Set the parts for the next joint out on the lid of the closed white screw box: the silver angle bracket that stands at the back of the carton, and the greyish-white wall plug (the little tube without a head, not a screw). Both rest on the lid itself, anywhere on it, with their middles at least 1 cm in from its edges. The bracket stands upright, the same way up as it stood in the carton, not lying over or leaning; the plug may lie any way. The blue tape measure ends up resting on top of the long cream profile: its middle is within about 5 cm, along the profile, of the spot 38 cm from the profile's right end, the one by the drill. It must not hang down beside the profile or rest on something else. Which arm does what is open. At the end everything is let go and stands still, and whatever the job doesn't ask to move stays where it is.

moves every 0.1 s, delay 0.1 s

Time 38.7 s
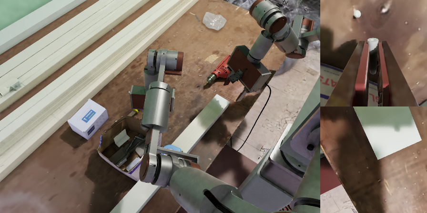C555 R572699404477597490458500591078e639681445 L495717383499600491599500490005e499656310

L500486501
L500486501
L499490500
L499496500e494496499
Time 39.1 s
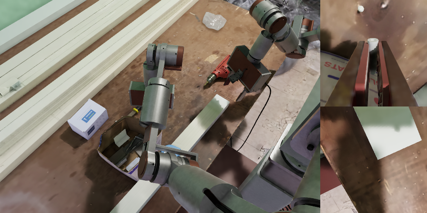C555 R572699404477597490458500591078e639681445 L495711383499600491599500490005e498655311

Le495497499
hold
hold
hold
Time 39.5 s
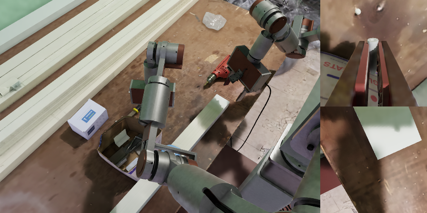C555 R572699404477597490458500591078e639681445 L496710384500600492599499490005e497654311

L486498505502494501496e497497501
L449495517506479503496e491489502
L409491524510464505496e484480504
L388487520513456505496e481474505
L390487510513457504496e482473504
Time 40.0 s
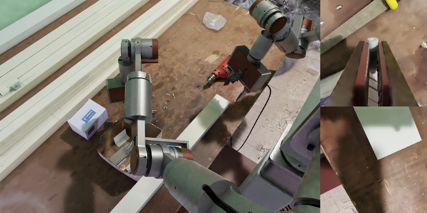C555 R572699404477597490458500591078e639681445 L474708390497600500598503521005e493649312

L412490500510465503496e485476503
L448493497506479502496e491485502
L481497499502493501496e497494501
L497500500
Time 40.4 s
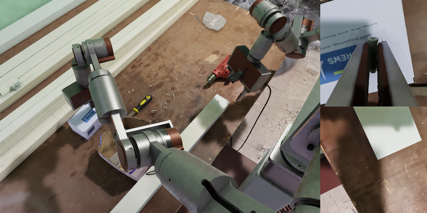C555 R572699404477597490458500591078e639681445 L436704391489599511574500568005e486640313

hold
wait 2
L501505499
L502510498
L502509498
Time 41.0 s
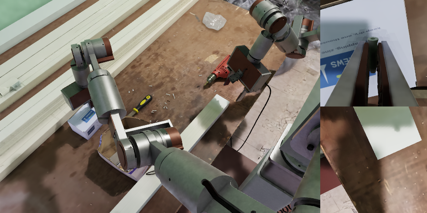C555 R572699404477597490458500591078e639681445 L435705391489599512573500568005e486639313

L501506499
L500505500e492498494
L500504500e490497494
L499503499
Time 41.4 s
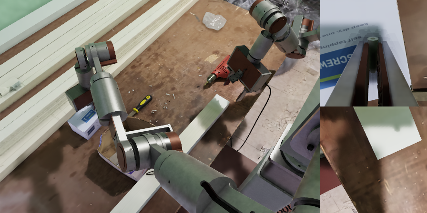C555 R572699404477597490458500591078e639681445 L437708391489599512574500567005e486640312

L499502500
hold
L500500500500500500520
L500500500500500500520e496499497
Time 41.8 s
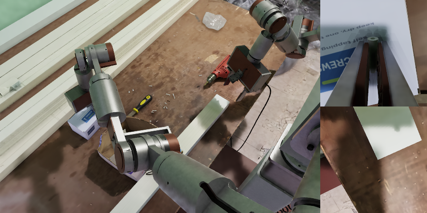C555 R572699404477597490458500591078e639681445 L437709391489599512574500568010e485640311

L500500500500500500508
hold
hold
hold
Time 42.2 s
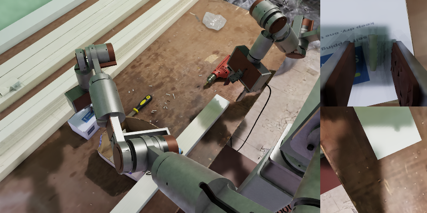C555 R572699404477597490458500591078e639681445 L437709391489599511574500568024e484640311

L500494500500500500540
L500488500500500500540
L500486500501500500540
L500487500501500500520
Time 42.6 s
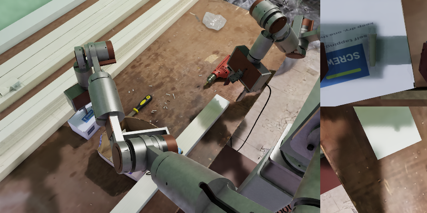C555 R572699404477597490458500591078e639681445 L437706391489599512574500567071e484639311

L500487500500500500506e492491498
L500487499e490490498
L499491500
L499497500
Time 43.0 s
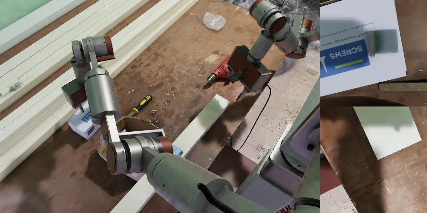C555 R572699404477597490458500591078e639681445 L437701391489599512574500568083e481637310

hold
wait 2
L503500499e500501500
L509501496499499499500e502508497
L517501492e505515493
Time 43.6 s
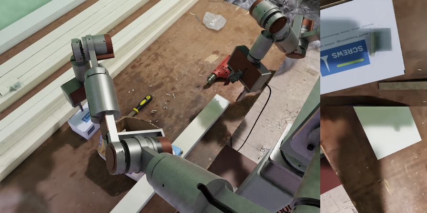C555 R572699404477597490458500591078e639681445 L437699391489599513574500568083e481637310

L525502486499500499500e507524488
L530502481498499498500e509528485
L532502476e511530483
L534501472499498499500e513532480
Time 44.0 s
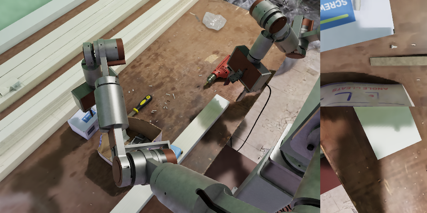C555 R572699404477597490458500591078e639681445 L448699384491599510572499569083e484647304

L532500469499497499500e514530481
L529499470499498499500e513526482
L525499472499498499500e512521484
L519499478499498499500e510516488
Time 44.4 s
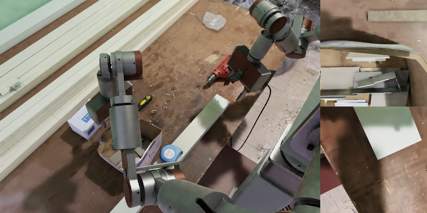C555 R572699404477597490458500591078e639681445 L461698372492599509570499572083e490659297

L511500487e506509493
L504500495e502504497
hold
hold
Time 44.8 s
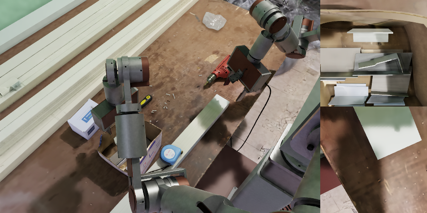C555 R572699404477597490458500591078e639681445 L465698367493599508569499573083e492663294

hold
hold
L500506500500500500491
L498512499500500500491
L498514499
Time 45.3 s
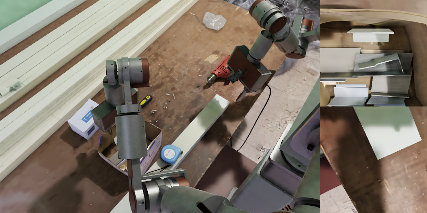C555 R572699404477597490458500591078e639681445 L465700367492599508568499573077e492664293

L498514499
L498514499
L498514499
L498514499500501500500e496502492
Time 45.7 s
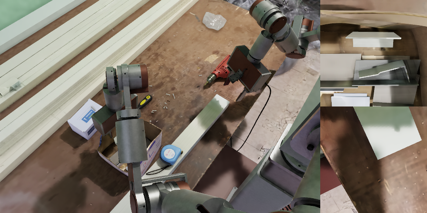C555 R572699404477597490458500591078e639681445 L464706367492599508568499573075e493665291

L498514499e496501492
L499509499
L500509500
L500512501
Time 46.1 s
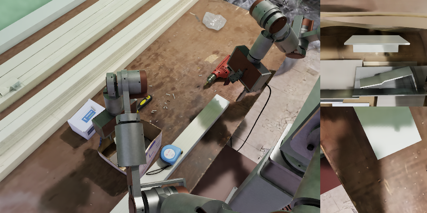C555 R572699404477597490458500591078e639681445 L463711366492599508569499572075e492666289

L500514500
L500514500
L500514500
L500514500
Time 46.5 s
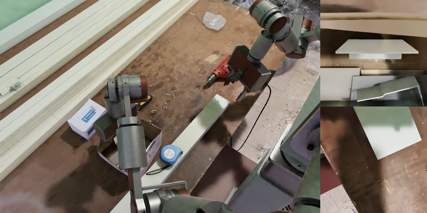C555 R572699404477597490458500591078e639681445 L463716367493599508569499573075e493668287

L501512499
L501508499
L500505500
L500502501500501500460
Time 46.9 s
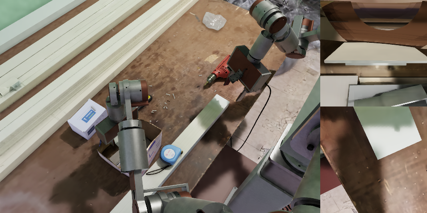C555 R572699404477597490458500591078e639681445 L464721366493599508569499573075e494669286

L500500500500501500460
L500500500500500500460
L500500500500500500460
L500500500500500500460
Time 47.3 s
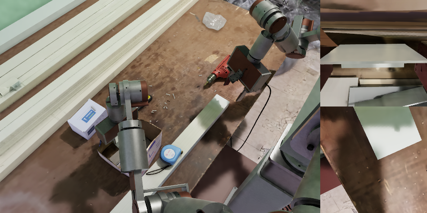C555 R572699404477597490458500591078e639681445 L463721366492599508569499572057e494669286

L500494500
L500488500
L500487499
L500486500
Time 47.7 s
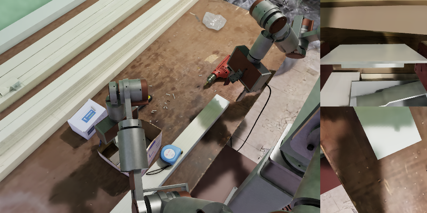C555 R572699404477597490458500591078e639681445 L464720366493599507569500572057e494668287

L500486500
L501486500
L501490500
L500490500
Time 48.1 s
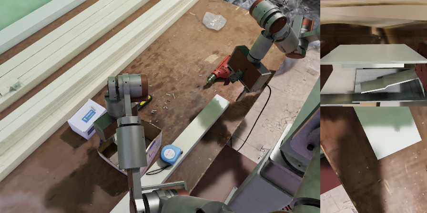C555 R572699404477597490458500591078e639681445 L464713365492599507570500572057e492667288

L500487500
L500486500
L500486500
L501486500
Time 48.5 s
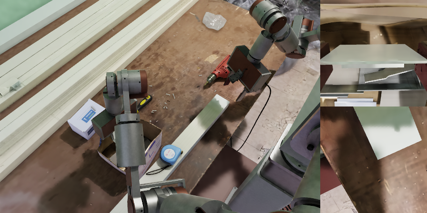C555 R572699404477597490458500591078e639681445 L463708365492599507570501572057e491666289

L501486500
L500490500
L500490500
L501487500
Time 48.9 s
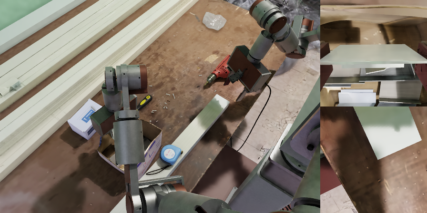C555 R572699404477597490458500591078e639681445 L464703365492599507570501572057e490664290

L500486500
L500486500
L501486500
L500486500
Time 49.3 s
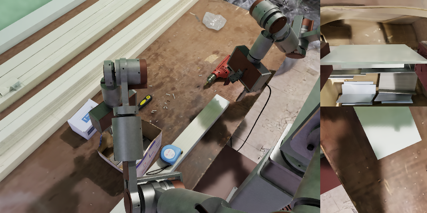C555 R572699404477597490458500591078e639681445 L464697364492599507570501572057e489662292

L500490500e493494500
L500496500e495497498
hold
hold
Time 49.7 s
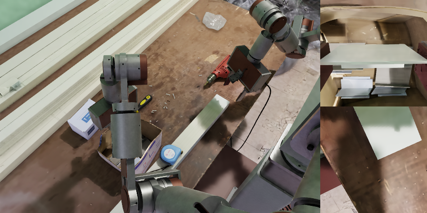C555 R572699404477597490458500591078e639681445 L465694365493599508570499572057e488660293

hold
L498500502e499498501
L490500508500501500490e495493504
L480500515500503501490e489485508
L471499519500503501490e485478510
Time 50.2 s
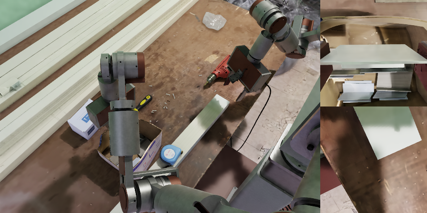C555 R572699404477597490458500591078e639681445 L463694366493599507570500571057e487659293

L464498521500503500490e483473512
L459496521501503501490e482468513
L457494519501503501490e482467513
L457493516e484465513
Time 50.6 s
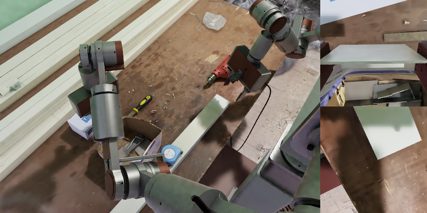C555 R572699404477597490458500591078e639681445 L446693376492599508574501567057e479646299

L460491513502501501490e486467510
L465491509e489473507
L473492506502500501490e492478506
L485495504e495487503
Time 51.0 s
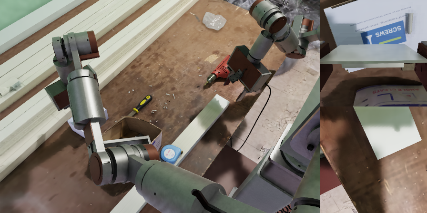C555 R572699404477597490458500591078e639681445 L430691381491599510575500566057e474634303

L494498501e498495501
hold
hold
hold
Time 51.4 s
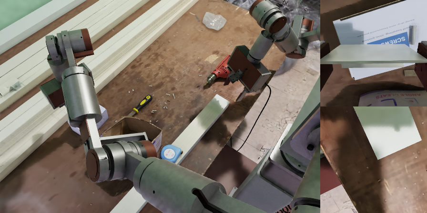C555 R572699404477597490458500591078e639681445 L427689382491599511575500566057e473631303

hold
L500506499
L500512498
L500513498
L500514497
L500509498
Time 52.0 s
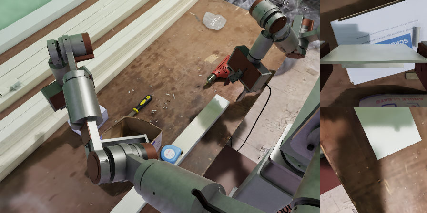C555 R572699404477597490458500591078e639681445 L427693381491599512575499566057e473633303

L500510498
L499512498
L499514498
L500513498
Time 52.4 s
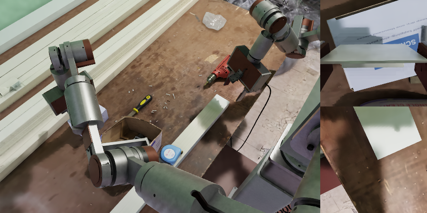C555 R572699404477597490458500591078e639681445 L426698381491599512575499566057e474635302

L500509498
L500506499
L500505500
L500504500
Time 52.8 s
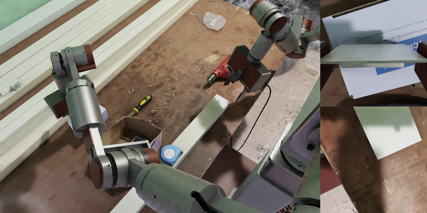C555 R572699404477597490458500591078e639681445 L426701380491599512575499566057e474637301

L500503500
L500502499
L500502499
L500501500500500500523
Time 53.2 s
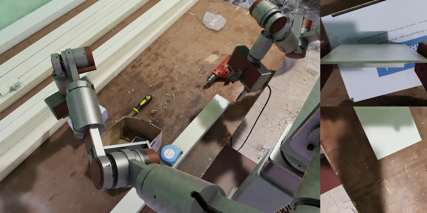C555 R572699404477597490458500591078e639681445 L426703380491599512575499566057e474637301

L500500500500500500523
L500500500500500500515
hold
hold
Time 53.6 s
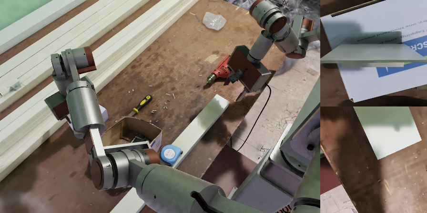C555 R572699404477597490458500591078e639681445 L426703380491599512575499566079e474637301

hold
L500494500
L500488500
L500486501
L500486500
L500486500
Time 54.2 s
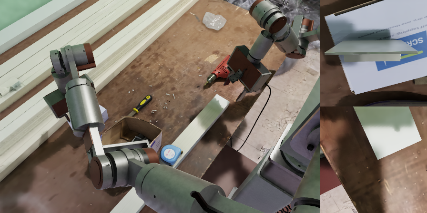C555 R572699404477597490458500591078e639681445 L427699380491599511576500565079e474636301

L500486500
L500491500
L500497500
hold
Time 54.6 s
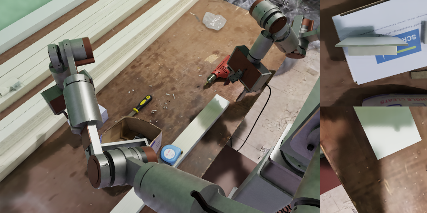C555 R572699404477597490458500591078e639681445 L427695380491599511576500565079e473635301

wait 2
L503496499e500501500
L511485495e501505497
L518473487500501499500e502511493
L522467479e502514490
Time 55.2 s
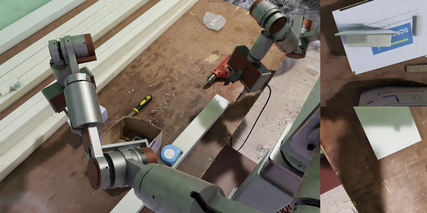C555 R572699404477597490458500591078e639681445 L429691379490599512576500565079e473635300

L521467475e502515489
L517472474499499501500e502513491
L511483482e502508494
L504495493e501504497
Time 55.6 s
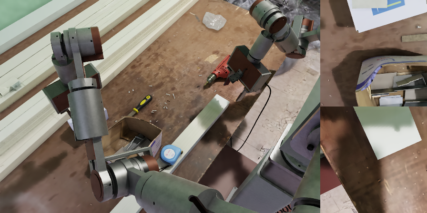C555 R572699404477597490458500591078e639681445 L438676368490599511576500565079e474641296

hold
hold
hold
hold
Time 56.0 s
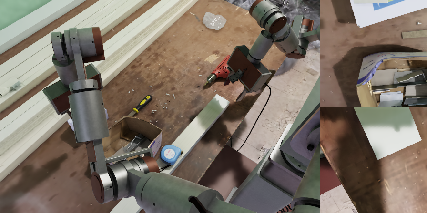C555 R572699404477597490458500591078e639681445 L439675367490599511576500565079e474642296

hold
hold
hold
hold
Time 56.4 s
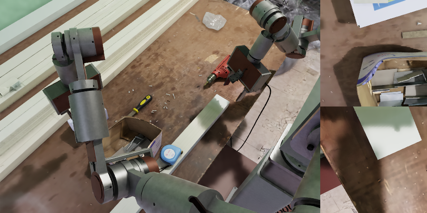C555 R572699404477597490458500591078e639681445 L439675367490599511576500565079e474642296

hold
hold
hold
hold
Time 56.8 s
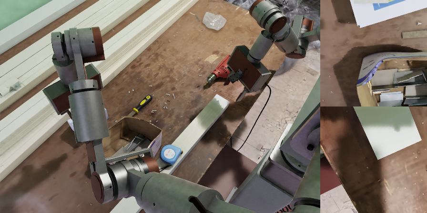C555 R572699404477597490458500591078e639681445 L439675367490599511576500565079e474642296

hold
hold
